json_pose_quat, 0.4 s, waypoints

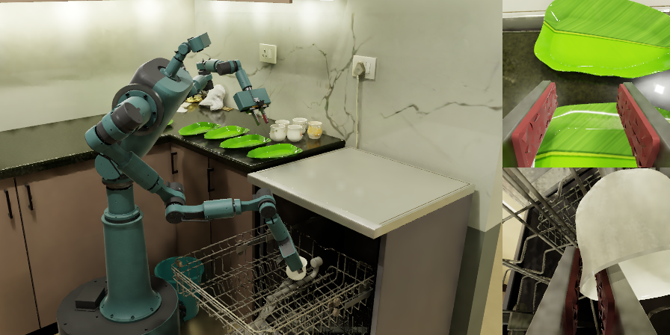R 527 -213 -238, 37 28 -89, -29 94 17, 8. L 350 369 119, 44 -46 -77, -73 -68 -1, 36. Camera 520 -1715 671, -10 93 -34, 99 10 0
{"right": {"position": [0.527, -0.213, -0.238], "rotation": [0.208, -0.125, 0.963, 0.118], "gripper": 0.008}, "left": {"position": [0.350, 0.369, 0.119], "rotation": [0.130, 0.862, -0.376, 0.314], "gripper": 0.036}}

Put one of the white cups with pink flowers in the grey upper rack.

{"right": {"position": [0.534, -0.214, -0.250], "rotation": [0.210, -0.127, 0.962, 0.119], "gripper": 0.000}, "left": {"position": [0.376, 0.469, 0.120], "rotation": [0.098, 0.898, -0.254, 0.346]}}
